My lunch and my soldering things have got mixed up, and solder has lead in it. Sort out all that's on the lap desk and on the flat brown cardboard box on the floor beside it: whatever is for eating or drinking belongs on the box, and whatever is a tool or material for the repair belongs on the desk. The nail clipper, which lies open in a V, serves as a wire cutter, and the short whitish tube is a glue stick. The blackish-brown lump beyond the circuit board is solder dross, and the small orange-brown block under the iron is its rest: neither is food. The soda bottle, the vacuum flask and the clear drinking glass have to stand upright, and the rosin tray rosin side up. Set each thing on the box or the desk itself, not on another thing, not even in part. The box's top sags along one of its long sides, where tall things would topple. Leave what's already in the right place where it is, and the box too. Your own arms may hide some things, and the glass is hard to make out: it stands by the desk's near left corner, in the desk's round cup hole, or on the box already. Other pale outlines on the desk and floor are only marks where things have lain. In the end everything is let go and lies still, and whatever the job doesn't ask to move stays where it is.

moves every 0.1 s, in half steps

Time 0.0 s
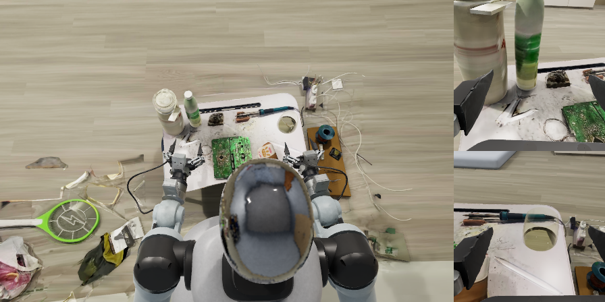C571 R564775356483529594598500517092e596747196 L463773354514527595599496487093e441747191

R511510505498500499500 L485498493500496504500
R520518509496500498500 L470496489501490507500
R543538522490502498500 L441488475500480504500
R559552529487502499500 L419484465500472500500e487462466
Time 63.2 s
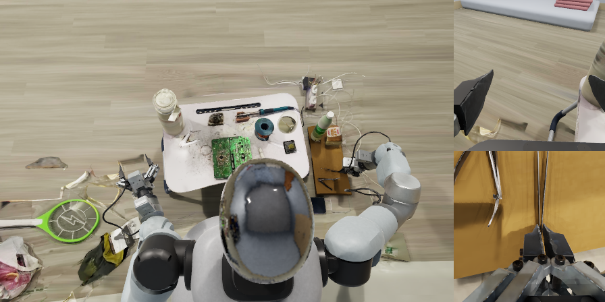C571 R632867348466594504512500599004e629731289 L413765333459527587590499543093e435730179

R498450505
R493440506
R489460504
R489486506
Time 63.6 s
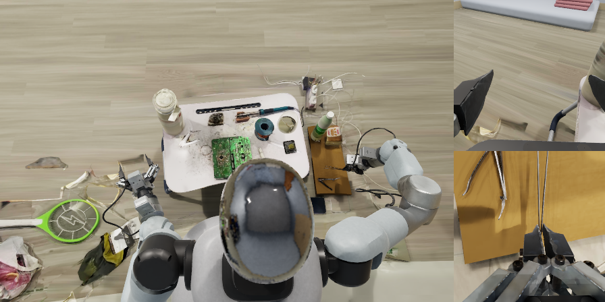C571 R633859348467594504512500599004e637724285 L413765333459527587590499543093e435730179

R490498502
R497500503
hold
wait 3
R497484501
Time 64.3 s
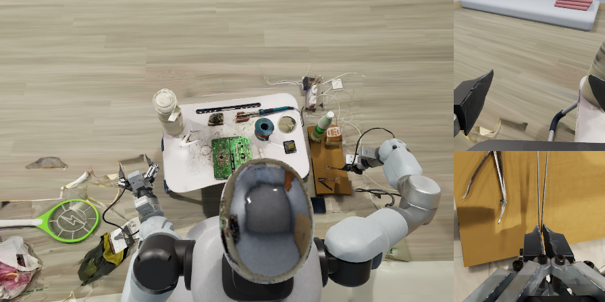C571 R632859348466594504512500599004e637723284 L413765333459527587590499543093e435730179

R497472501
R493444501
R484422502502498501496
R467396500502492501496
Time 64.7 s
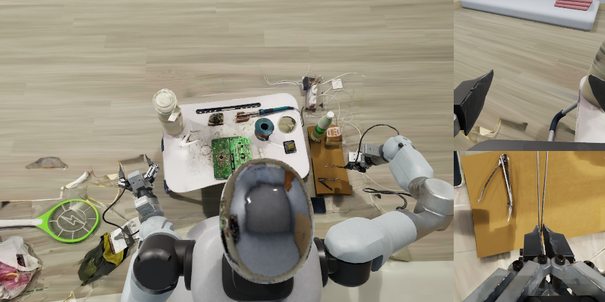C571 R631847347467594504512500599004e644715279 L413765333459527587590499543093e435730179

R453382496501490503496
R440374497503488503496
R434374494502488501496
R425378492502486501496
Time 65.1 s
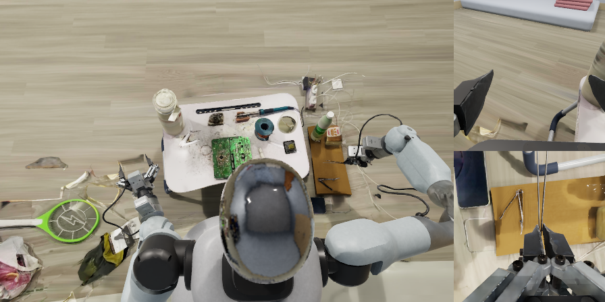C571 R621822346467594501505500600004e651701270 L413765333459527587590499543093e435730179

R420380492501484503496
R405402488501484503496
R390420490504484502496e505492485
R372450482502482501496e497512501
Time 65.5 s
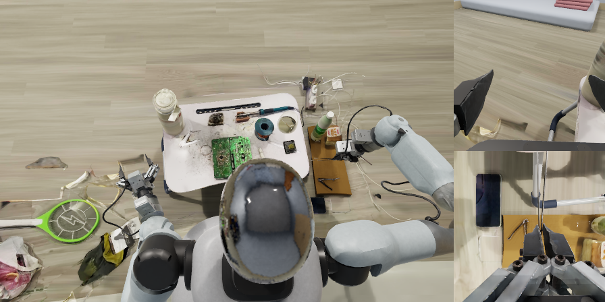C571 R603804344466594499495500600004e653697267 L413765333459527587590499543093e435730179

R364472480502484501496
R367490475499486502496
R377494480499486502496
R395496485500488500496
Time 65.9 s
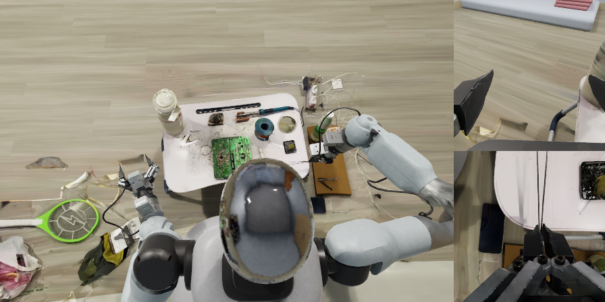C571 R578802340466594495486500599004e650702272 L413765333459527587590499543093e435730179

R405498486500490500496
R427510487500492500496
R441522489501492503496
R470536493
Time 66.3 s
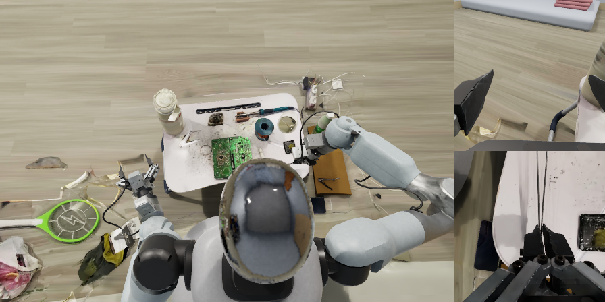C571 R564805338466594494481499598004e647707278 L413765333459527587590499543093e435730179

R492546494e489530504
R503540497e491526500
R501526498
R499512502
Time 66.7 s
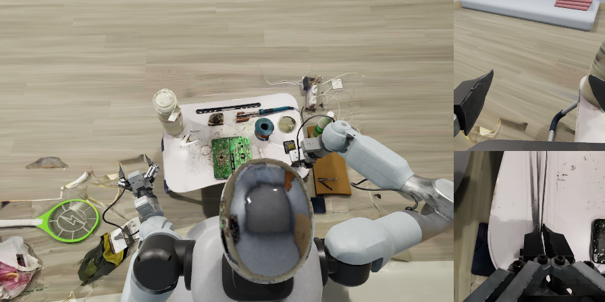C571 R563811338466594494481500598004e646711278 L413765333459527587590499543093e435730179

R500506500
R500502500501500498516
R502502501501500498516
R498500499500500500513
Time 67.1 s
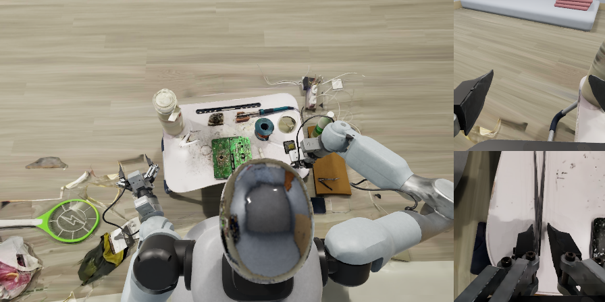C571 R564811338466594494481499598016e646711279 L413765333459527587590499543093e435730179

R499500497500500500506
hold
hold
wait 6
R506486501
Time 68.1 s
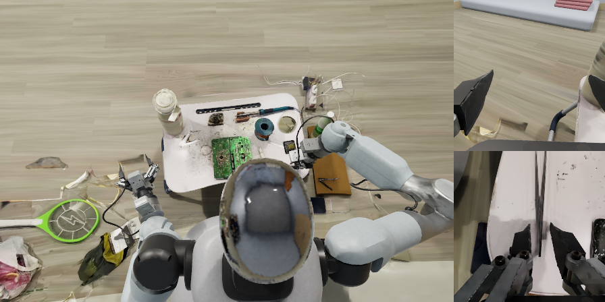C571 R564811337466594494481500598020e646711278 L413765333459527587590499543093e435730179

R512470503
R516454527499508506540
R519450546499518513540
R529456572500530520540
